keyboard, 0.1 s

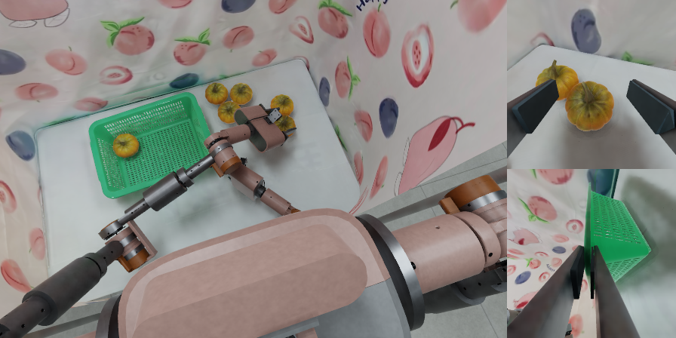R -114 842 306, -81 1 58, 0 100 -1, 7. L 96 853 443, 67 56 49, 59 0 -81, 78. Camera 942, 0 95 31, 100 0 0

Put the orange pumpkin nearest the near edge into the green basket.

R> x7 L> f5 w3
